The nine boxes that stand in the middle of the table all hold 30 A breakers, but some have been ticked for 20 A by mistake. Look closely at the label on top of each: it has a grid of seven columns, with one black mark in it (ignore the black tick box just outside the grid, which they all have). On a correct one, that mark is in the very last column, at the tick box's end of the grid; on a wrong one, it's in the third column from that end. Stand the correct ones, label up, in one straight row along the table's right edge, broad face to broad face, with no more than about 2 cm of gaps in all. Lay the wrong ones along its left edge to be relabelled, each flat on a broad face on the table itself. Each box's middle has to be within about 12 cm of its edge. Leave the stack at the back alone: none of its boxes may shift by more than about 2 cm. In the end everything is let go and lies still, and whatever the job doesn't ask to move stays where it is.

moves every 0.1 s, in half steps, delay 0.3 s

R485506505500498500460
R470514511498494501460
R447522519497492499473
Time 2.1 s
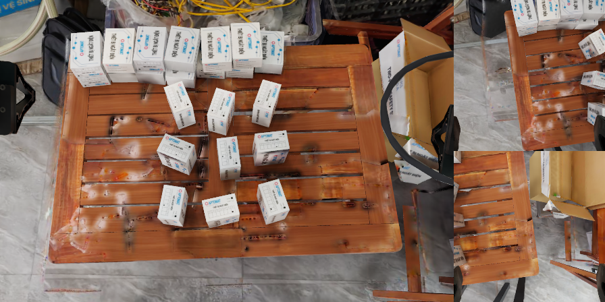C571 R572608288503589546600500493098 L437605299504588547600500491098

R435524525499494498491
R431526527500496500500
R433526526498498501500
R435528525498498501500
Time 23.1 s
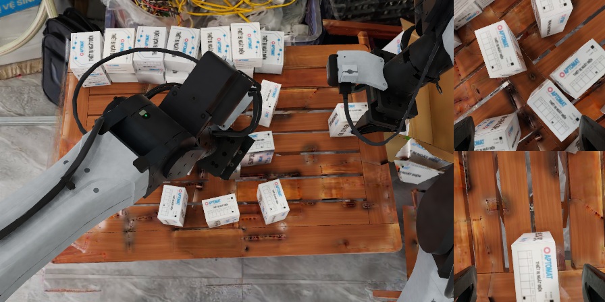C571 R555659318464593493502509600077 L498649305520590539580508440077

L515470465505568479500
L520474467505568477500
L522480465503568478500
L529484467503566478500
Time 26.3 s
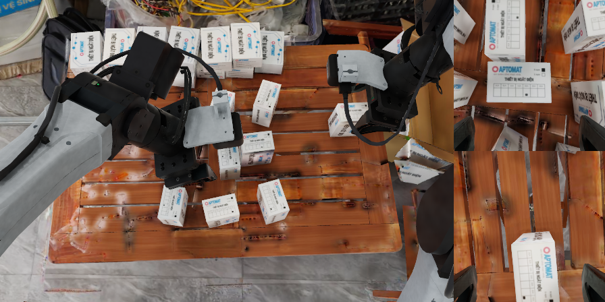C571 R555658318464593493502509600077 L496657298551586504514496401077

L520534502
L527552499501502496500
L525564487495502498500
L527558480493502498500
L525550481491500499500
L519540483492500501500
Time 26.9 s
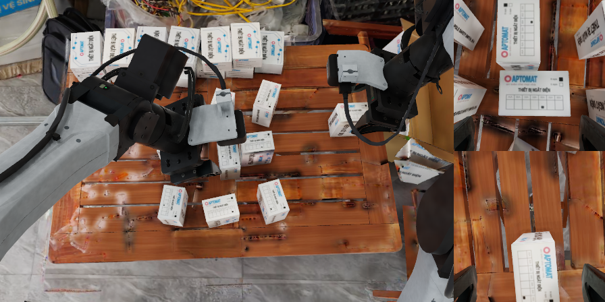C571 R555658318464593493502509600077 L498661302553584507514500401077

L516532484494498500500
L511522483496498499460
L507516485496498499460
L505514483494500500460
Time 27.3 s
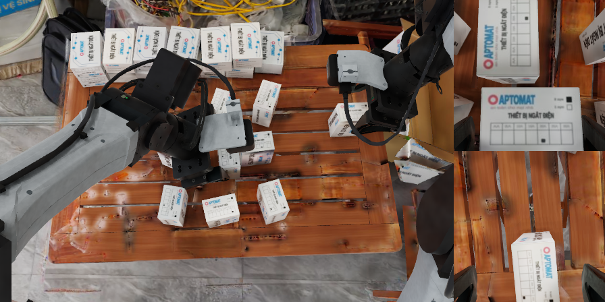C571 R555658318464593493502509600077 L502667301553584506513499401077

L504514486494500502460
L504512486494500502460
L504512486496500499460
L504496486
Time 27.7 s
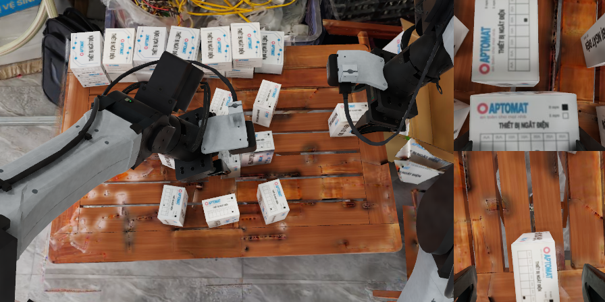C571 R555658318464593493502509600077 L502668301554584506513499401050

L504480486
R500486500500508500500 L505452485
R500472500500516500500 L507424491
R488456491501526497500 L510400503504500505490
R476442481503534497500 L513382512510502509490
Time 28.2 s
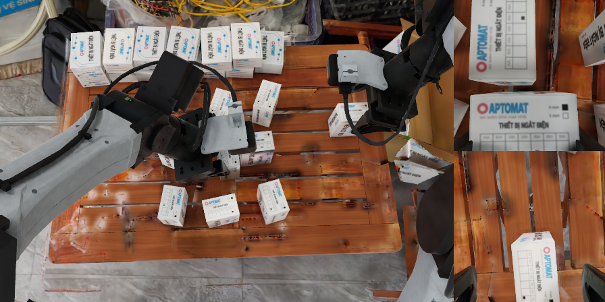C571 R555658318464593493502509600077 L502668300553585504513496401050

R460442465504540499500 L505382520513504519490
R451456456502542499500 L492390520514504527490
R445478447496544501500 L471414527513504531490
R447490445494546500500 L457438534513506536490
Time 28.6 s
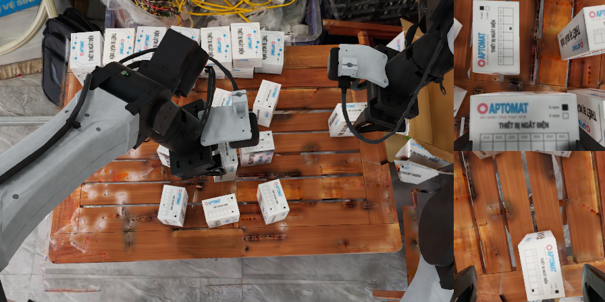C571 R553653317464593497512508599077 L500657298545589498513491401050

R446496443492546501500 L439472538508506540490
R448496444494548500500 L430488542508508540490
R450500443494548500500 L420502545508506540490
R452502443494548500500 L415508547508506542490
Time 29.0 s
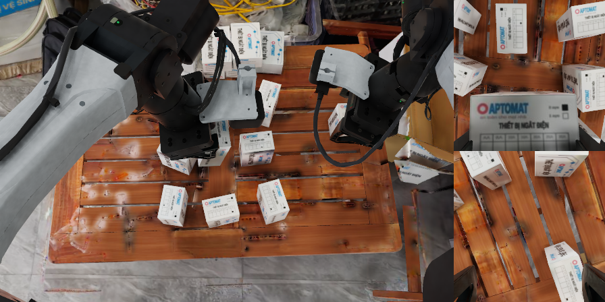C571 R545648310466594506529505595077 L496643300529596498513494401050

R452504443494548500500 L413512543506506542490
R453506445494550500500 L415514543505508543490
R455506444494550500500 L413514541505508543490
R457506445495552498500 L413514541505508545490
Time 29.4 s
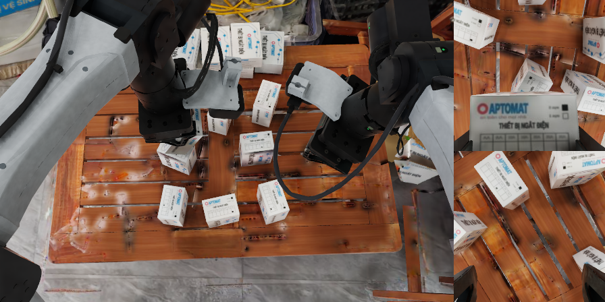C571 R535647302468594513547504588077 L484644305508600497511496401050

R460508446495552498500 L410512540505508545490
R460508448495552498500 L410512540504506547490
R463510449495552498500 L408512539504506547490
R464510451497554497500 L408512539502506548490
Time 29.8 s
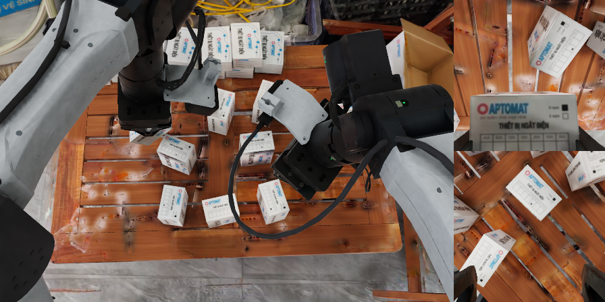C571 R525646293472594519564503577077 L470648311484599495509497400050

R464512453499554498500 L407516537502506548490
R467512454499554498500 L409518536502508548490
R467512454499556498500 L415528534503508550490
R468514456501556496500 L418538531501508551490
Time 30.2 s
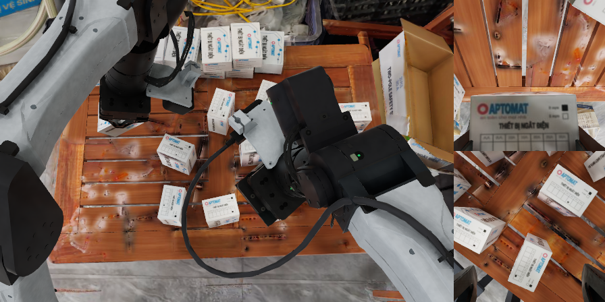C571 R517646285477595522576503565077 L459651315466594494508497400050

R469520460501556496500 L431556520497506546490
R475524466501554496500 L445558513497504539490
R489526476501546496500 L458544508500504530490
R495538487500538494500 L472532504501502521490
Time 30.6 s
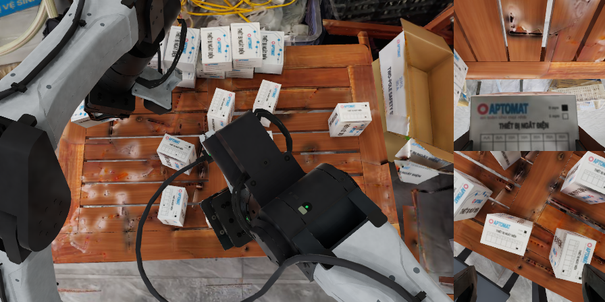C571 R507646277482595527586502550077 L448657320447585496505498400050

R499546492500532494500 L479524501503502514490
R498550494500526494500 L483524500502500512490
R499544496500522494500 L484522497500500511490
R503534497500516494500 L486516496499500509490
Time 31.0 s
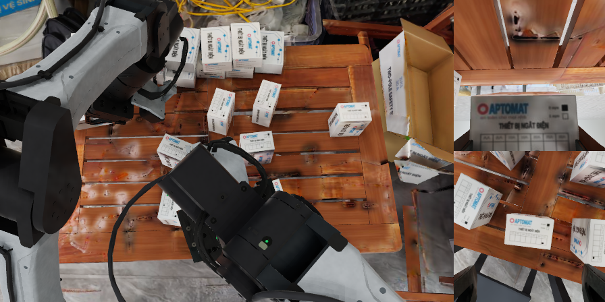C571 R502647273487594530594502535077 L444665322438578496503498400050

R506534500500512494500 L486510496501500508490
R508534504500510494500 L487506498503500508490
R508538506500508494500 L487504498503500508490
R510540505500506494500 L489502498501500508490
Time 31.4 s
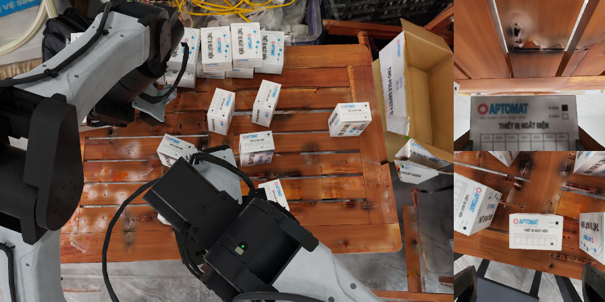C571 R500651272490595531596502528077 L444668322437577496503498400050

R512538504500506494500 L486502496501500508490
R513532502500506494500 L487502498501500508490
R515528501500506494500 L489502498501500508490
R515524501500506494500 L489502498501500508490
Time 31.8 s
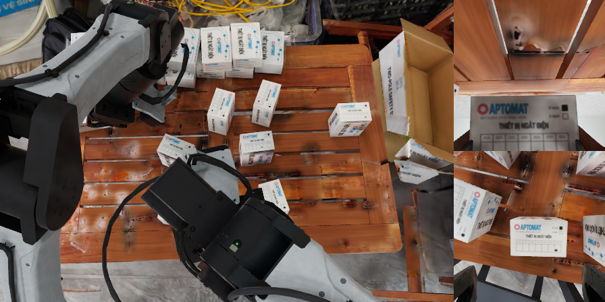C571 R499653273490594531596502526077 L444668322437577496503498400050

R515522501500506494500 L489502498501500508490
R513522502500506494500 L489502498501500508490
R513522502500506494500 L489502498501500508490
R513522502500506494500 L490502497
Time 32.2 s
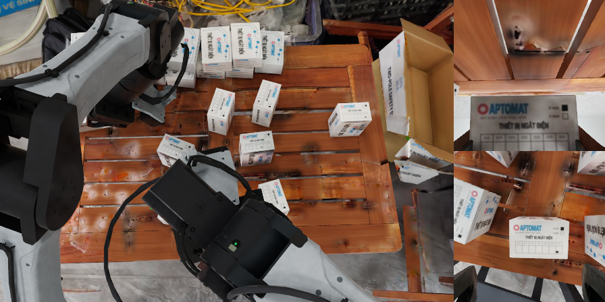C571 R499654273490594531596502526077 L444668322437577497503498400050

R513520502500506494500 L493502498
R513520502500506494500 L496502499
R511518502500504494500
R511516500501504496500
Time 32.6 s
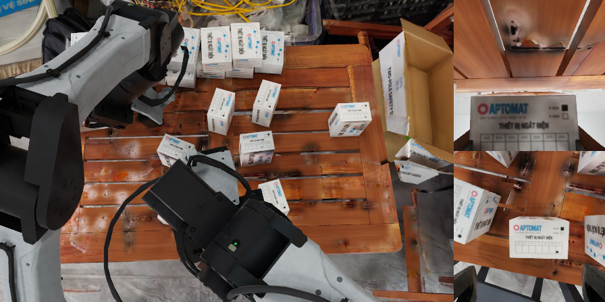C571 R500654273490595531597501526077 L443668322434575497502498400050

R511514500
R511514500
R509512501
R509512501
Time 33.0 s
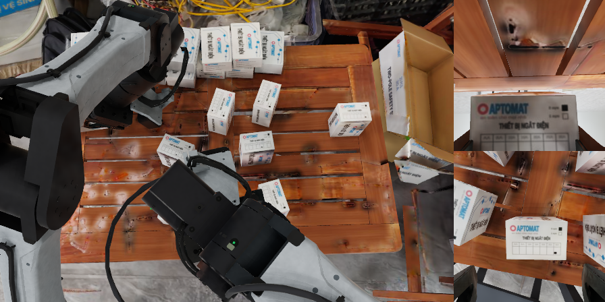C571 R500655273491595531597500526077 L442669322434575497502498400050

R509512501
R509512501
R509512501
R509510501
R505506502
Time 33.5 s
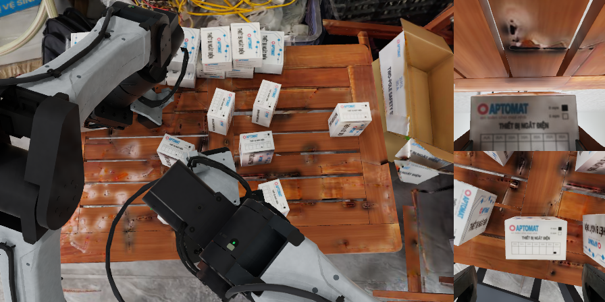C571 R500655273492595531597500526077 L442669322434575497503498400050

R503504501
hold
hold
hold
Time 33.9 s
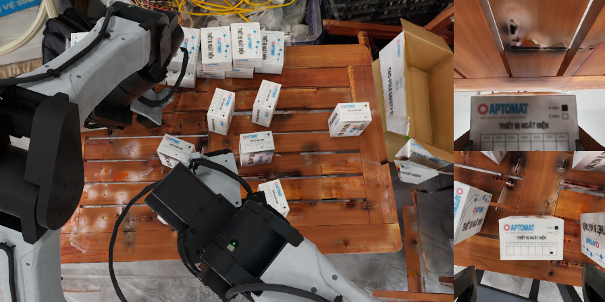C571 R501657273493595531597499524077 L442669322434575497503498400050

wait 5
R502516506498500501500 L497504497
R502534512496500499500 L494512496497498499490
R503548514495500498500 L492516494
R503550514493498498500 L492518494496500499490
R501544510496496499500 L495524493
R501538508496494499500 L498526494494502500490
R499528504496494499500 L501524496493502498490
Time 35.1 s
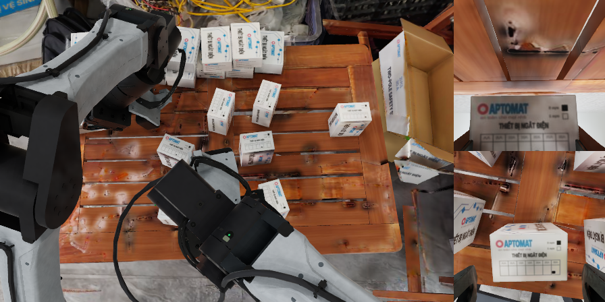C571 R501662276494595532598499522077 L441670321434575496504499400050

R499520503496494499500 L502526493493500498490
R498510501496494501460 L502526493492500496514
R497504499496494501460 L504526492492500496514
R497502497496496501460 L504526492492500496513
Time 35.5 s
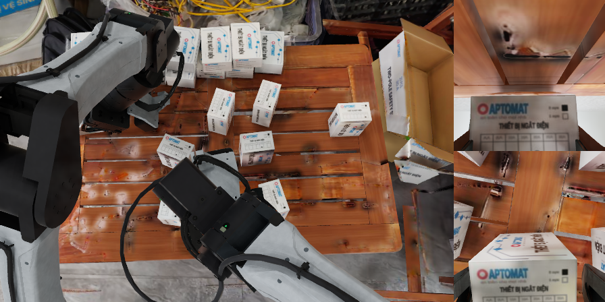C571 R501668278495595531598498522077 L440671321433574496504499400050

R499502498496496501460 L506518492492500496500
R499502498496496501460 L506512494494500496500
R499502498496496501460 L507512495496500495500
R499486496 L507496495496502495500
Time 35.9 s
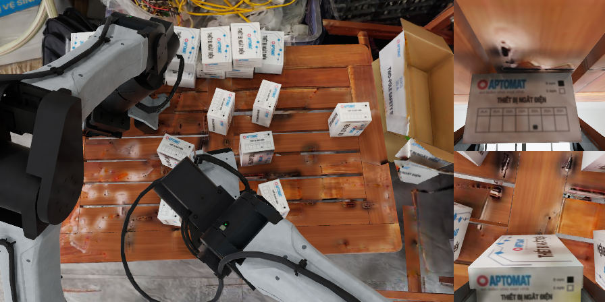C571 R501669278494595531598499522051 L440673321433574496504498400063

R499468498 L506480494494502496500
R497440499 L507456495495502485500
R491414505501498504490 L508434499497502473500
R482392515508500510490 L515414507502504459513
R479380520513502512490 L520398510505504449513
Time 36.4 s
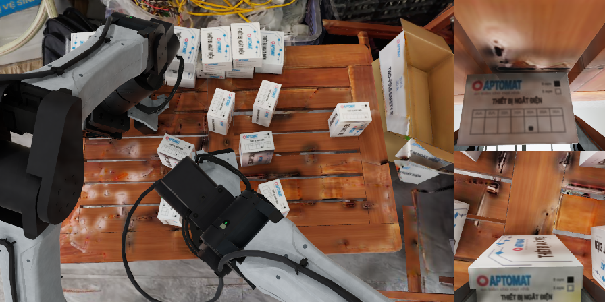C571 R503669276497596528597497522051 L439673320432573494504496400064

R493380522513502512490 L527400505503508444507
R502382523513504512490 L533408497503510442500
R525394527513506512490 L539416484500510441500
R539404531513504512490 L545416478500510441500
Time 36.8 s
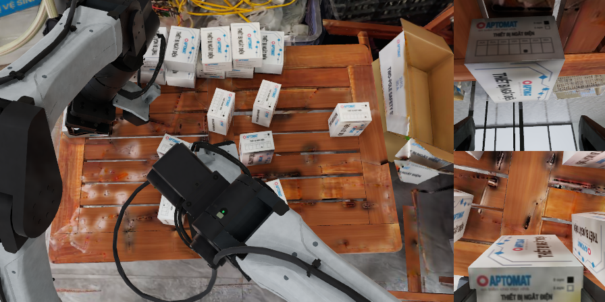C571 R503658276500597525597495522051 L438663320443582492505494400076

R554426532510502511490 L553420471504510439500
R558440532510500509490 L558424465506510439500
R561458529509498507490 L562430455505512437500
R564470526506496506490 L564438448503512437500
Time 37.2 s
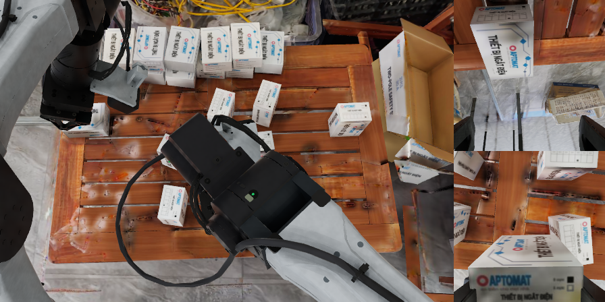C571 R509647280499596527599496516051 L439652317463593491503491400076

R566482524506494506490 L567452438501512438500
R567496521506494504490 L570462429500512439500
R566500519506492504490 L571468426499510437500
R566498519506492504490 L572468428501510436500
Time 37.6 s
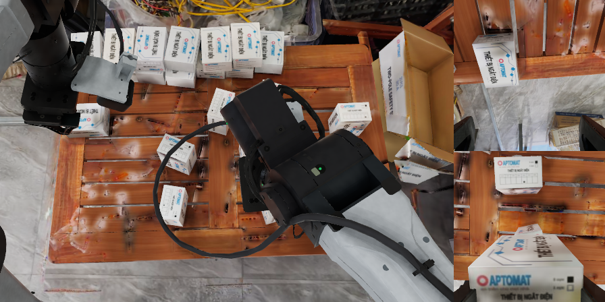C571 R521644286499596529599498511051 L444643311487599494499494400076

R564496520506492504490 L573470430501510436500
R562496520506492504490 L576472433503510437500
R561500523506492504490 L579480436505510437500
R560504525506492504490 L581484440505510437500
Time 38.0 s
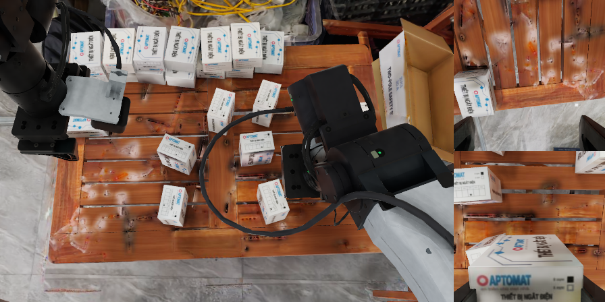C571 R534646290500596529600498507051 L451640299512599492496492400076

R555514529503492503490 L581494446505510435500
R551524531501492504490 L581502452506508434500
R542538536501492502490 L580514461506508434500
R534540535501492504490 L574514470505508437500
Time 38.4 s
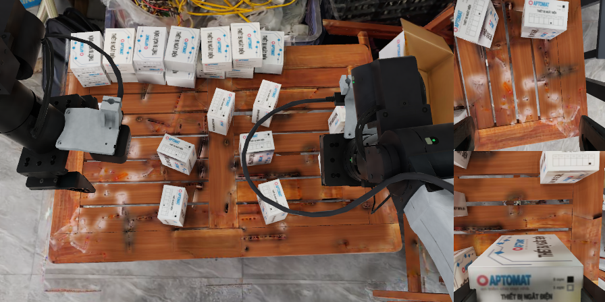C571 R547648295500595531600498504051 L458641288535593490492492401076

R517528524499492504490 L558500479505506449500
R507526519499494504490 L551496488506506458500
R498524524503494503490 L547498494508504463500
R498526524501494504490 L542500494508504468500
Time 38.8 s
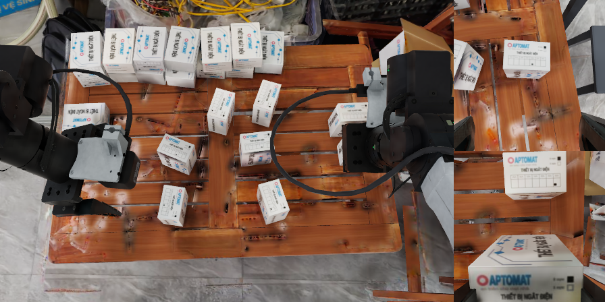C571 R556655301500595531600498503051 L466648282556582488489493401076

R497524516 L538498493506504470500
R498512511 L535490496506504475500
R496508512 L532490495505504477500
R494506513 L531490498504504482500
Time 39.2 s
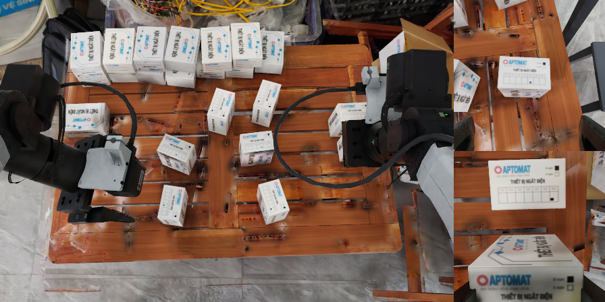C571 R557660304500595531600499504051 L470652281564576489488495401076

R494510513 L528494496502504482500
R493510511 L528494496503504484500
R493510511 L532496493501504485500
R493508509 L532494493499504485500
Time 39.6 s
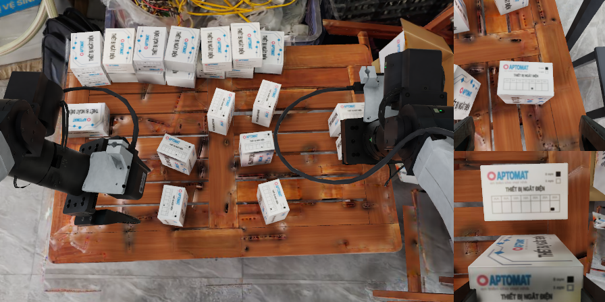C571 R557663306500595531600499504051 L471654281567573491489498401076

R494502506 L527490493499504485500
R493498505 L526486495499502485500
R493496505 L524486496499502485500
R493496505 L524484496499502485500
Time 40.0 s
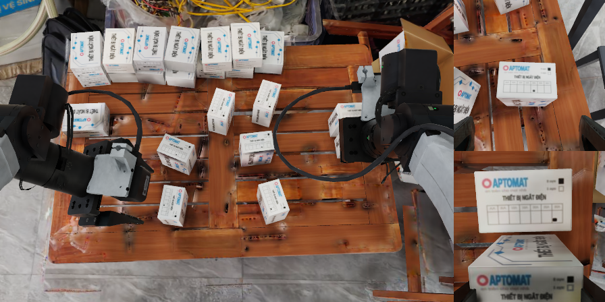C571 R557665307500595531600499504051 L472656281567573491488499401076

R493496505 L525484493499504485500
R493496505 L525484493499504485500
R495496504 L524484496499504485500
R496496501 L524484496499504485500
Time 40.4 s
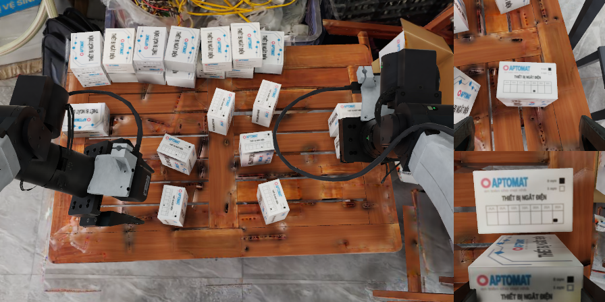C571 R557665307500595530600499505051 L472656281567573491488499401076

R499496503 L524484496499504485500
R499496503 L524482496501504485500
L524482496501504485500
R501496502 L520484497502502487500
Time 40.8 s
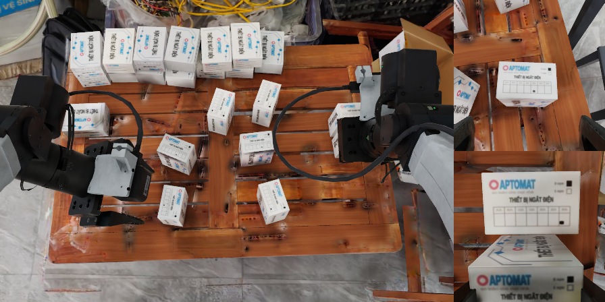C571 R556665308498595531600500506051 L472656281567573491488498401076

R501496502 L518486496500502489500
L518488496500502489500
R501496502 L518488496500502489500
R501496502 L516488497500502489500
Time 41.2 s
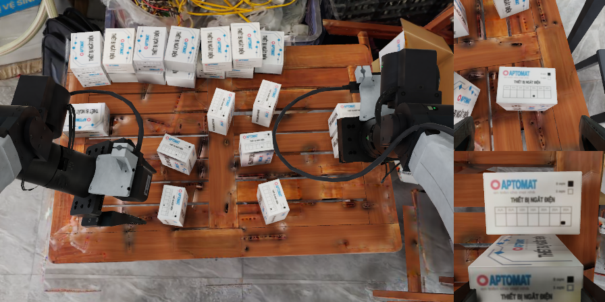C571 R556665308498595531600500506051 L473656281569572490488498401076

L516488497500502489500
L516488497500502489500
L516488497500502489500
L516488497500502489500
R501496502 L514490497501502491500
L509492497
L504496499
L502496499
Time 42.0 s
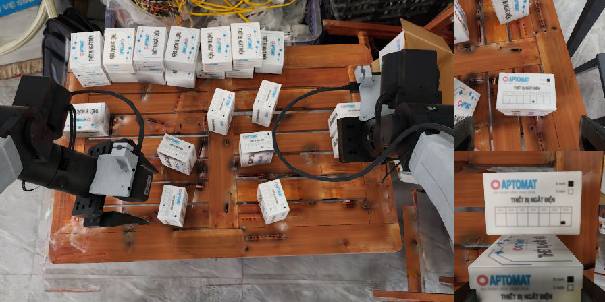C571 R556665308498595531600500506051 L474655281571570490488498401076

hold
hold
hold
R502500516502504499490 L510516499500502500500
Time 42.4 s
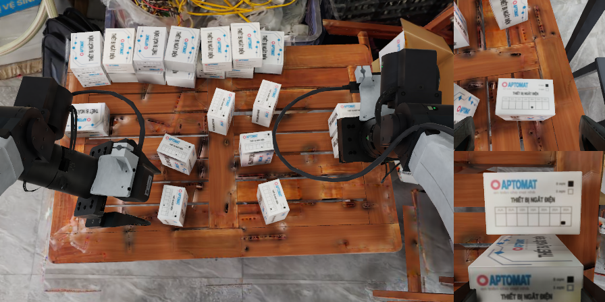C571 R556665308498595531600500506051 L475655281572568490488498401076

R502502531504506501490 L520534495498504501500
R502504542504508501490 L524546489496504501500
R502506542504510501490 L523552488490502501500
R501506534503508501490 L521548488490498501500
R501506527503508501490 L520542491490496501500
R501504521502506499490 L514532493492496501500
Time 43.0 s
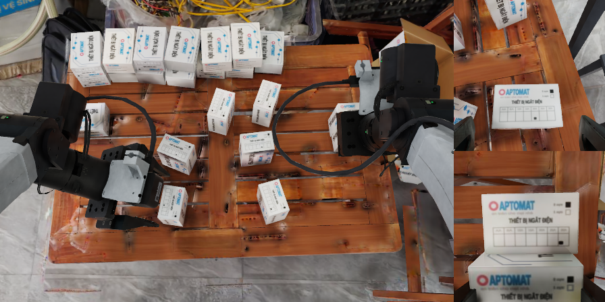C571 R556665311498595532600501506051 L478660280572569489484502401076

R500502517 L511524494492496501500
R499500515502504499522 L505514496492496501460
R500498513502504499522 L503508497494498502460
R500498513502504499518 L501504497496498501460
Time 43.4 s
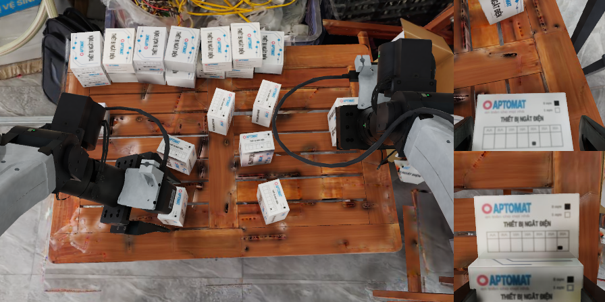C571 R556667314498595533600501504051 L481666279572569488484501401076

R499502509 L499506498496498501460
R499502509 L499504498496498501460
R499502509 L499504498496498501460
R499488509 L499494498
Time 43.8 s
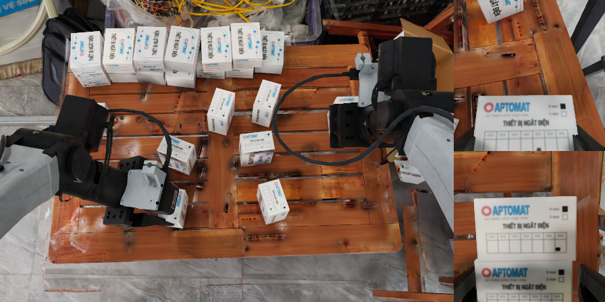C571 R556666314498594533600501504071 L482667279572568488484499401051

R500474506 L499482498
R499452504498514501500 L496466501498498513490
R499436503496524501500 L493448505502496525490
R494422502497536503500 L484438516511496538490
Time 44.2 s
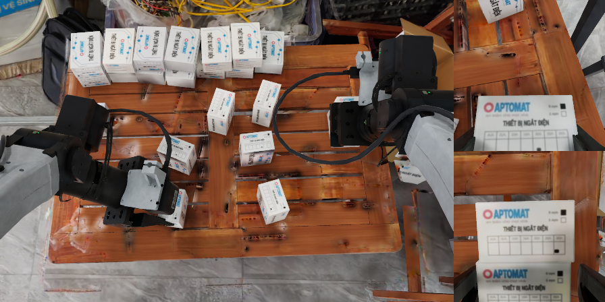C571 R557665315498594534600501503071 L482667279572568488484499401051

R490416501499544503500 L472440516514492546490
R474422492499548504506 L455456512512490553490
R465428485499550504506 L444468509512490557490
R457440473499552504500 L438476509515490560490
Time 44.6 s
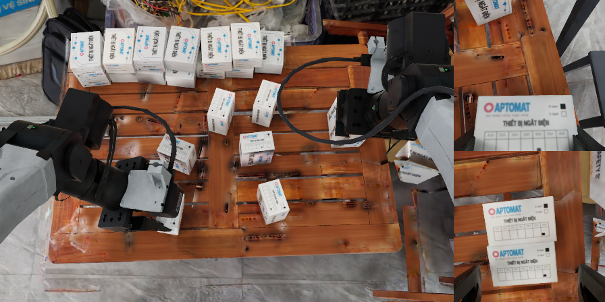C571 R557656314500596528600502493071 L481660276564576485484493402051

R453446468499554503500 L433480509515490560490
R448458461499556503500 L429484508517490560490
R446468462501558502500 L427486509518490562490
R447478457501558502500 L426488507518490562490
